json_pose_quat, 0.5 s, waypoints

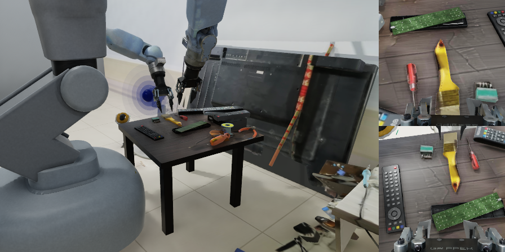R 382 -83 143, 5 44 -90, 99 -11 0, 48. L 422 158 41, -8 -58 -81, -99 13 0, 52. Camera -199 -1060 448, 49 80 -34, 85 -52 0
{"right": {"position": [0.382, -0.083, 0.143], "rotation": [0.153, -0.724, -0.651, -0.169], "gripper": 0.048}, "left": {"position": [0.422, 0.158, 0.041], "rotation": [0.233, 0.628, -0.715, 0.203], "gripper": 0.052}}

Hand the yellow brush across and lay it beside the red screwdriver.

{"left": {"position": [0.427, 0.179, 0.105], "rotation": [0.231, 0.625, -0.717, 0.205]}}
